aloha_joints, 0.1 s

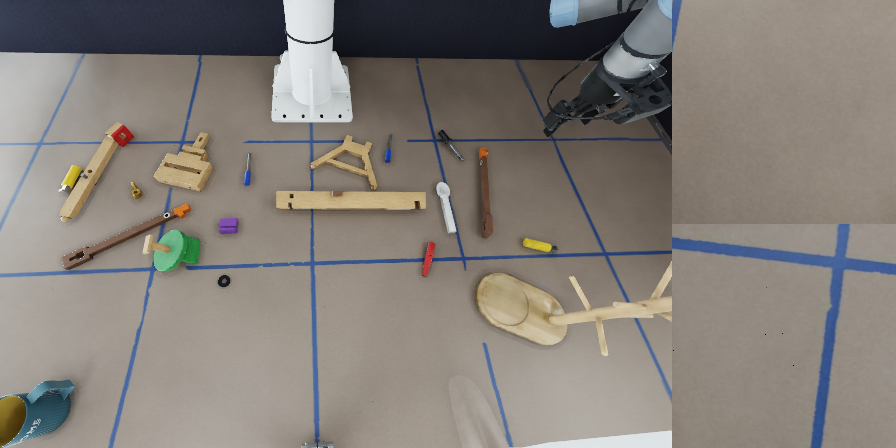R joints 85 -94 97 -92 134 -2, 459 -785 193, -7 1 -100, 11 -99 -2, 88. L joints -58 -77 -127 -84 -121 -48, 357 600 217, -7 19 -98, 21 -96 -20, 88. Camera 807 5 703, -41 7 -91, 6 100 5
[-1.018, -1.352, -2.212, -1.471, -2.118, -0.846, 1.00, 1.481, -1.637, 1.686, -1.610, 2.347, -0.032, 1.00]

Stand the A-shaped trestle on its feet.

[-0.932, -1.450, -2.200, -1.436, -2.072, -1.034, 1.00, 1.481, -1.637, 1.686, -1.610, 2.347, -0.032, 1.00]
